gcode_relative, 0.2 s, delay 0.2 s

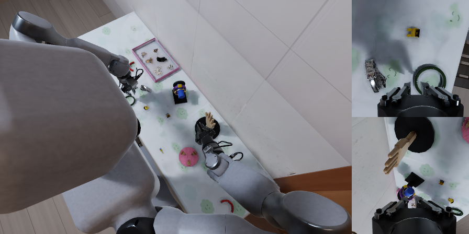R 378 27 229, 30 74 -60, -89 0 -46, 14. L 210 459 41, 1 -1 -100, -97 -23 -1, 20. Camera 107 -174 1105, 21 31 -93, 83 -56 0

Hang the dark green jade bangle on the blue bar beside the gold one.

T1 G91 G1 X0.0 Y0.0 Z0.0 A0.0 B0.0 C0.0 S13.8
T2 G91 G1 X-0.2 Y0.0 Z-3.0 A0.0 B0.0 C0.0 S20.6
